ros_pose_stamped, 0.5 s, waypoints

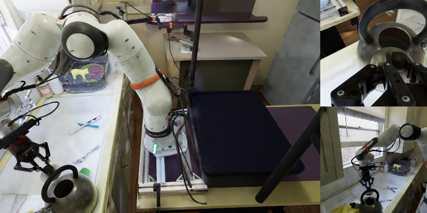R 416 230 187, -68 37 -64, 50 87 -2, 18. Camera -13 617 852, -1 -75 -67, -100 1 0
pose: {position: {x: 0.4156, y: 0.2300, z: 0.1866}, orientation: {x: -0.239, y: -0.873, z: -0.100, w: 0.414}}
gripper: {position: 0.0176}

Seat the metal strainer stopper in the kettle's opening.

pose: {position: {x: 0.4239, y: 0.2405, z: 0.1883}, orientation: {x: -0.247, y: -0.871, z: -0.092, w: 0.414}}
gripper: {position: 0.0004}
